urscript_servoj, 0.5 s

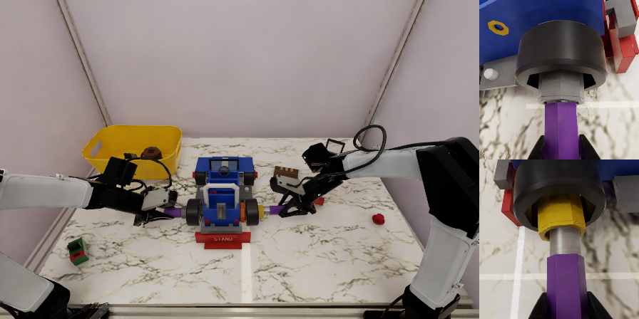R joints 26 106 65 -32 -42 -55, 289 -136 62, -9 70 -71, 99 1 -12, 29. L joints -19 86 38 -9 38 66, 278 206 59, 23 -70 -67, -96 -4 -29, 28. Camera -161 -1 647, 76 0 -65, 0 -100 1
servoj([0.4599, 1.8469, 1.1392, -0.5627, -0.7399, -0.9649]) # right
rq_move(176) # right
servoj([-0.3260, 1.5065, 0.6661, -0.1557, 0.6565, 1.1433]) # left
rq_move(180) # left

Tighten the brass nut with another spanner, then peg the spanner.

servoj([0.4436, 1.8466, 1.1385, -0.6183, -0.7596, -0.9777]) # right
rq_move(255) # right
rq_move(255) # left
